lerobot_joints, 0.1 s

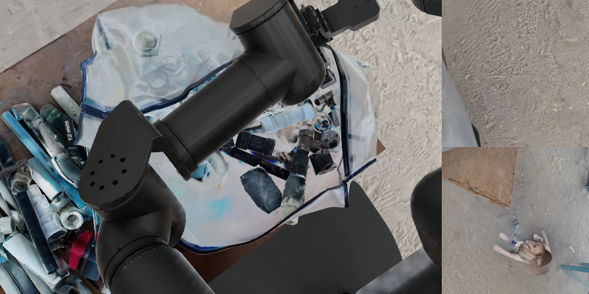R joints 23 -11 -31 -155 1 72 47, 366 -326 241, 78 24 -58, 28 -96 -2, 105. L joints -62 9 -86 -93 25 60 -36, 352 -155 81, -7 -41 -91, -99 17 0, 46. Camera 164 182 970, 17 -11 -98, -54 -84 0
{"right_j1.pos": 23.1, "right_j2.pos": -11.4, "right_j3.pos": -31.2, "right_j4.pos": -154.9, "right_j5.pos": 0.6, "right_j6.pos": 71.9, "right_j7.pos": 47.1, "right_grip.pos": 100, "left_j1.pos": -62.0, "left_j2.pos": 9.1, "left_j3.pos": -86.0, "left_j4.pos": -92.8, "left_j5.pos": 24.8, "left_j6.pos": 60.4, "left_j7.pos": -36.1, "left_grip.pos": 44}

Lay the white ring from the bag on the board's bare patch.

{"right_j1.pos": 23.1, "right_j2.pos": -11.4, "right_j3.pos": -31.2, "right_j4.pos": -154.9, "right_j5.pos": 0.6, "right_j6.pos": 71.9, "right_j7.pos": 47.1, "right_grip.pos": 100, "left_j1.pos": -61.7, "left_j2.pos": 11.3, "left_j3.pos": -85.9, "left_j4.pos": -96.1, "left_j5.pos": 25.3, "left_j6.pos": 61.4, "left_j7.pos": -35.5, "left_grip.pos": 33}
